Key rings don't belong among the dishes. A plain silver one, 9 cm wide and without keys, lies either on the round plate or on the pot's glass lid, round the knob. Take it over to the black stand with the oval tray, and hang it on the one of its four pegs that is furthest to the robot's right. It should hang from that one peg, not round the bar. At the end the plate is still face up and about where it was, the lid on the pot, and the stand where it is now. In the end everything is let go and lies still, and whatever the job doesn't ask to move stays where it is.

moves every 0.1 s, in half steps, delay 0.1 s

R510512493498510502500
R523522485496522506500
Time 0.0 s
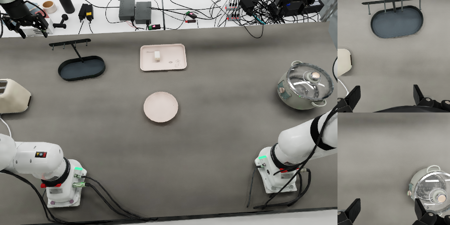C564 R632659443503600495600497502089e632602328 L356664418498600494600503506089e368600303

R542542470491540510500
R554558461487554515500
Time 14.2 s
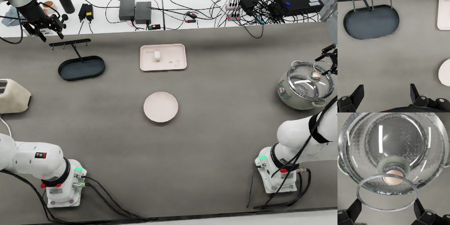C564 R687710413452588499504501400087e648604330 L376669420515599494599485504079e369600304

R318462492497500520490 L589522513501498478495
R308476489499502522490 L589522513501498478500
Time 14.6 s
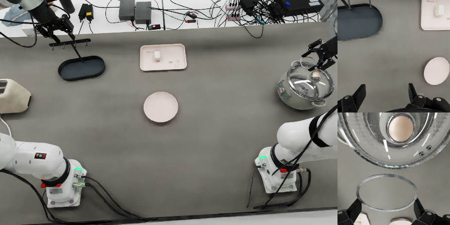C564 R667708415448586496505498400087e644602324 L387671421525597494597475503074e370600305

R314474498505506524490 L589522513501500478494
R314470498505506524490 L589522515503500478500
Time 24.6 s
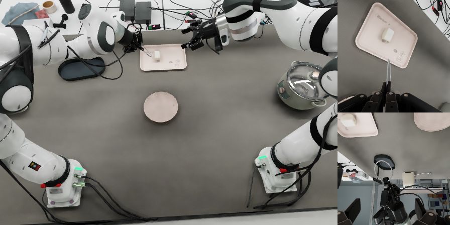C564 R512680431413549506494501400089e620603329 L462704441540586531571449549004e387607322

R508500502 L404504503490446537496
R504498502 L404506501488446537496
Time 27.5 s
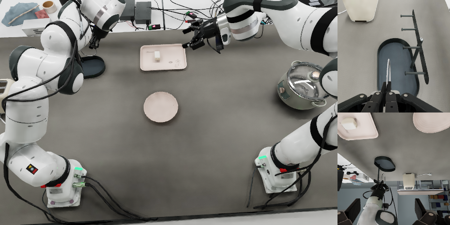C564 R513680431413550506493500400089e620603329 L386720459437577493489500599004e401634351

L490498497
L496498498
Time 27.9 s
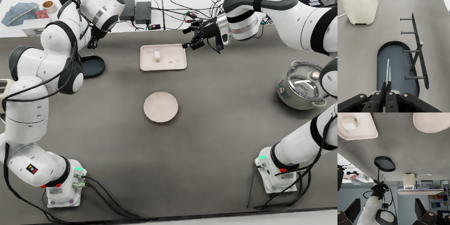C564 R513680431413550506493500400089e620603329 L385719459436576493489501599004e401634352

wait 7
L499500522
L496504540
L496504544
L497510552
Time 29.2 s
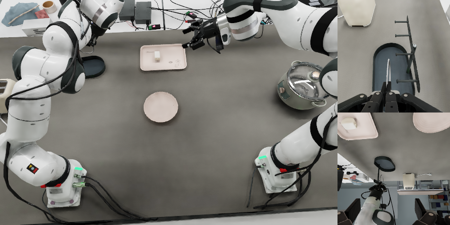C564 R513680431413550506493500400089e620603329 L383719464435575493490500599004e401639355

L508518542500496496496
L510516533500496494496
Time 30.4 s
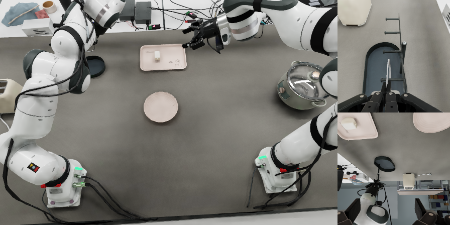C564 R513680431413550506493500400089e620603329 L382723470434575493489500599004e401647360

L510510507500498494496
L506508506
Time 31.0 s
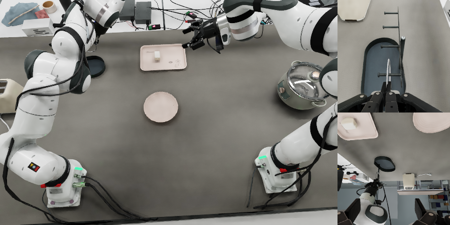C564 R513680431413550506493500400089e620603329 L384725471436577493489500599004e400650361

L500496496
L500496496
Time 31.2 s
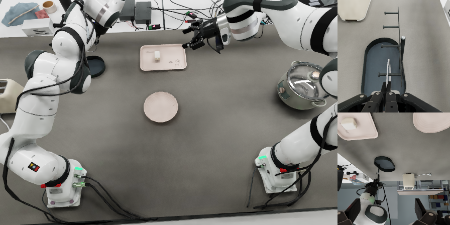C564 R513680431413550506493500400089e620603329 L384725471436577492489500599004e400650361

hold
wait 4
L500498498500500500514
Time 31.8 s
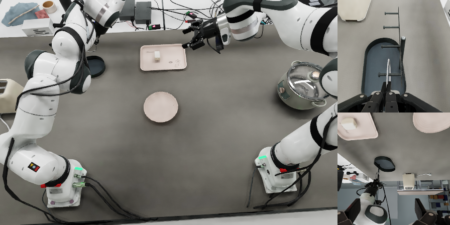C564 R513680431413550506493500400089e620603329 L384724471436577492488500599004e400650361

L500496498500500500513
L500496498500500500513
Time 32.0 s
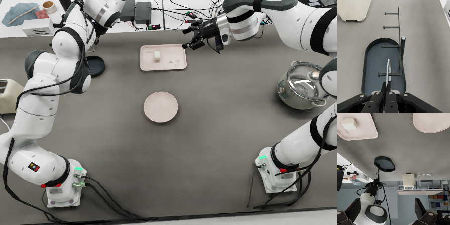C564 R513680431413550506493500400089e620603329 L384724471436577492488500599014e400650361

L500496498
L518476499500500500505
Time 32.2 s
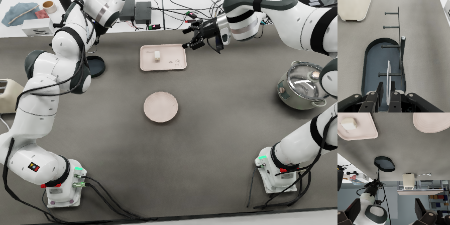C564 R513680431413550506493500400089e620603329 L384724471436577492488500599017e400650361

L536454500500500500505
L558430495500500500532
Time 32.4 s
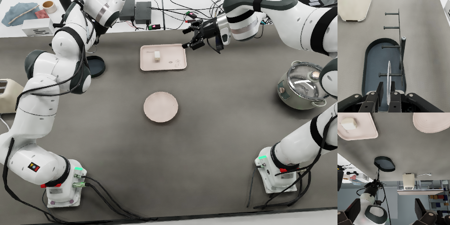C564 R513680431413550506493500400089e620603329 L385722471436577492488501599022e401650361

L572418494500500500527
L581414488502502500540
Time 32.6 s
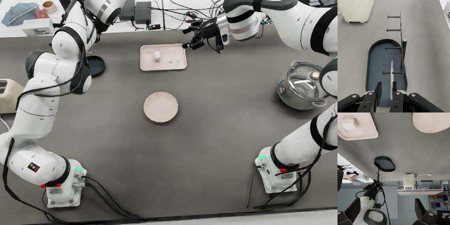C564 R513680431413550506493500400089e620603329 L390715469437577491488501599035e402650361

L585416489502502500540
L560450495502502502540e515548511
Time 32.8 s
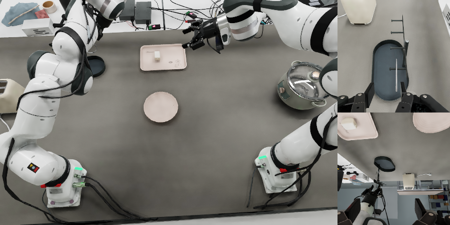C564 R513680431413550506493500400089e620603329 L396707467437577491488501599061e403650360

L534480504502500502527
L511510515502500502514
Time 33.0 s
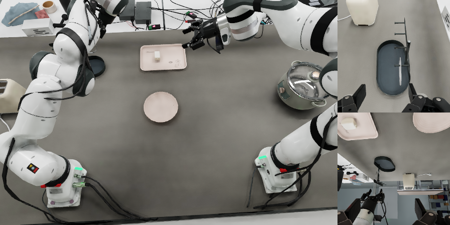C564 R513680431413550506493500400089e620603329 L400702466437577492488501599087e404651360

L497522518
L495524518e497528512
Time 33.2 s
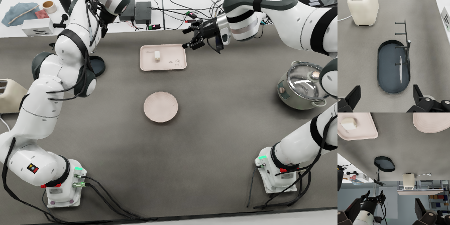C564 R513680431413550506493500400089e620603329 L401703466436577491488501599088e405653361

L493518516e497520510
L495510514e498512506
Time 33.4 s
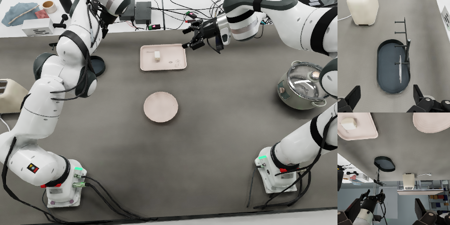C564 R513680431413550506493500400089e620603329 L400705466436577491488502599088e404655362

L499500510
L502494506e500496498
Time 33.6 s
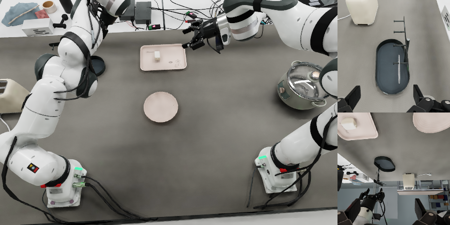C564 R513680431413550506493500400089e620603329 L400706468436577491488501599088e404657363

L502492502e500488496
L500494498e502484494
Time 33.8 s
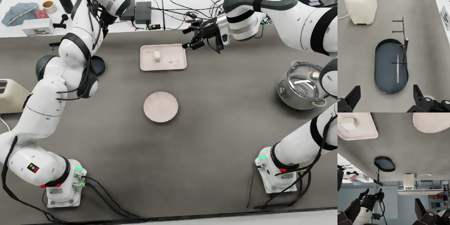C564 R513680431413550506493500400089e620603329 L400705468436577492488501599088e404658363

Le502480492
L500500496
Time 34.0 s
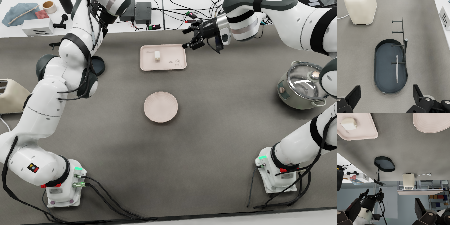C564 R513680431413550506493500400089e620603329 L400705468436577492488500599088e404658363

L500500496
L500500496e502480492
L500500496e502480492
L500500496e502480492
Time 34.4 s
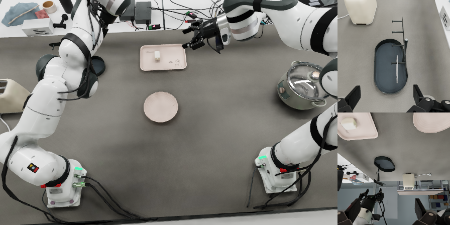C564 R513680431413550506493500400089e620603329 L400705468436577492488500599088e404658363

L500502496e502480492
L500502496e502480492
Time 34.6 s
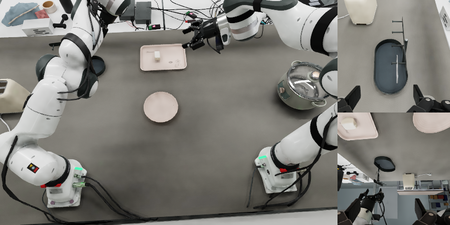C564 R513680431413550506493500400089e620603329 L400705468436577492488500599088e404658363

Le500480492
Le500480494
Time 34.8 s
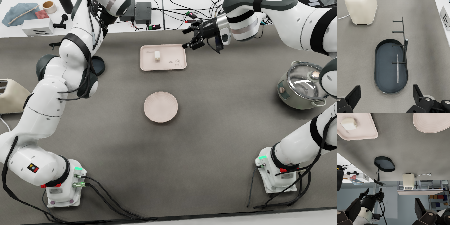C564 R513680431413550506493500400089e620603329 L400706468436576492488501599088e404658363

L498496500e500480494
L500494500e500480494
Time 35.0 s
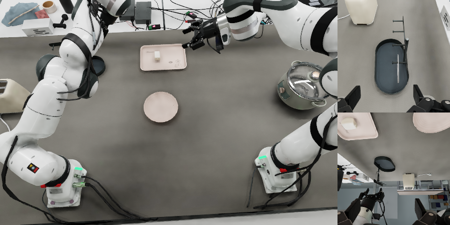C564 R513680431413550506493500400089e620603329 L400706468436576491488501599088e404658363

L500494500e500480494
L500494500e500482494
Le500484494
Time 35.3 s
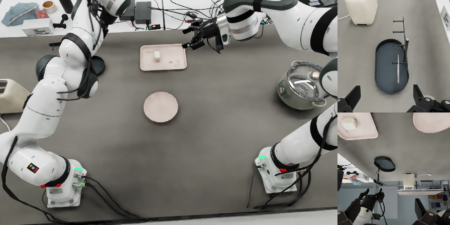C564 R513680431413550506493500400089e620603329 L400705467436577491488501599088e404657363

hold
hold
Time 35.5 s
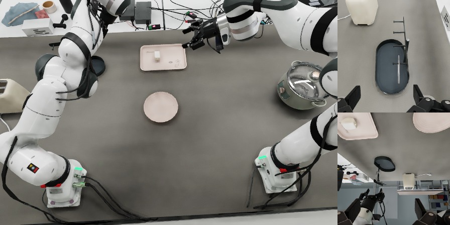C564 R513680431413550506493500400089e620603329 L400705467436577491488501599088e404657362

L500502504
L500504504
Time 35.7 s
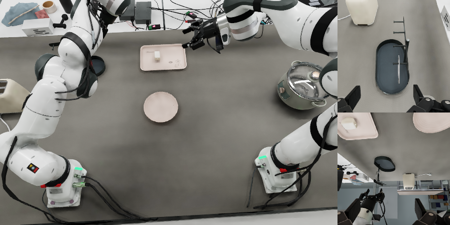C564 R513680431413550506493500400089e620603329 L400705467436577491488501599088e404656362

L500502504
hold
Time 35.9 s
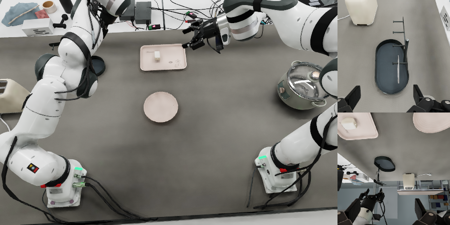C564 R513680431413550506493500400089e620603329 L400705467436576492488501599088e404656362

Le498494498
Le498494498
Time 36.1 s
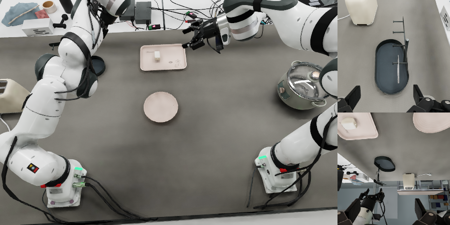C564 R513680431413550506493500400089e620603329 L400705467436576492488501599088e404656362

Le498494498
Le498494498
Le498494498
Le498494498
Le498494498
Le498494498
Le498494498
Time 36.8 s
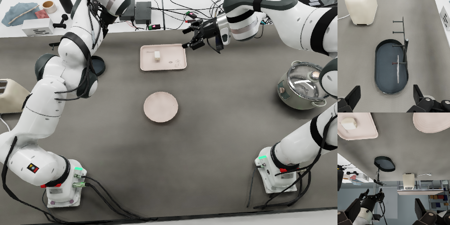C564 R513680431413550506493500400089e620603329 L400705468436577492488500599088e404656362

Le498494498
L498504500e498494498
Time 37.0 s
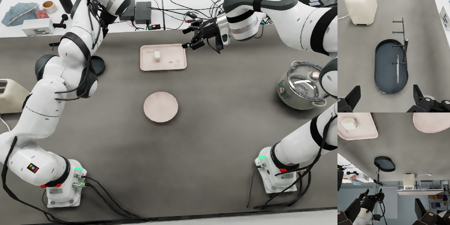C564 R513680431413550506493500400089e620603329 L400705468436577492488500599088e404656362

L498504500e500494498
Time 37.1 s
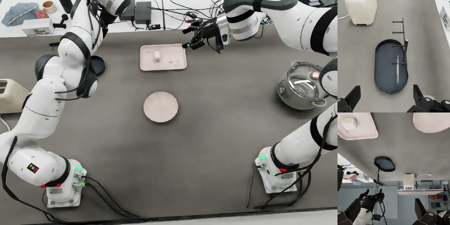C564 R513680431413550506493500400089e620603329 L400705468436577492488500599088e404656362

done
